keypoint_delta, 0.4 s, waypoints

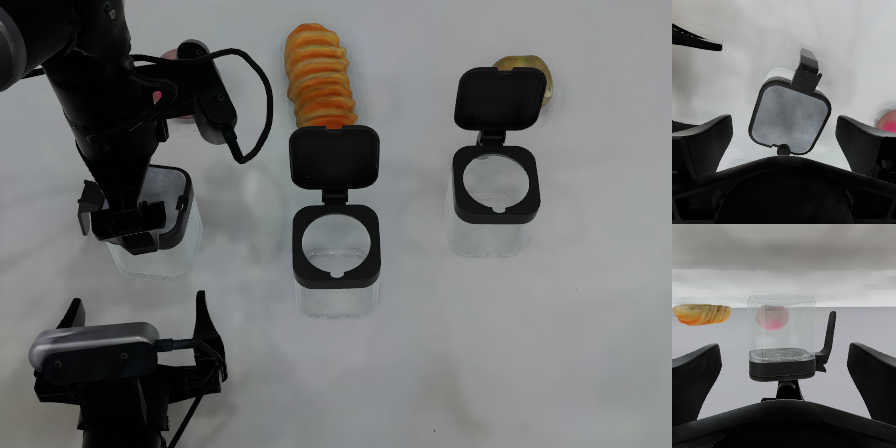R -169 695 320, -5 26 96, -100 -1 -5, 98. L -170 637 408, 1 100 0, -21 0 98, 99. Camera 749, 0 86 51, 100 0 0

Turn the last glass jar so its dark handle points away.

R500500500504500500495500500 L497490500417502443584500559
